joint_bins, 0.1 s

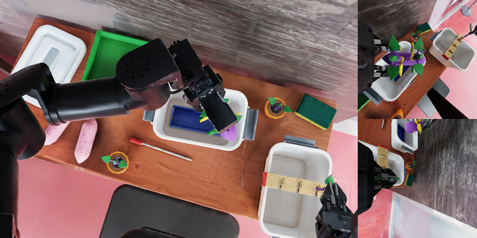R joints 57 -20 -25 -152 -34 45 -3, 276 -316 224, 79 7 -61, 8 -100 0, 6. L joints -48 30 -68 -104 -25 20 -82, 410 8 206, -3 -28 -96, -72 67 -18, 42. Camera 203 27 1049, 17 5 -99, 27 -96 0

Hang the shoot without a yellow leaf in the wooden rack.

129 125 129 130 127 124 126 0 128 128 128 128 128 128 128 0
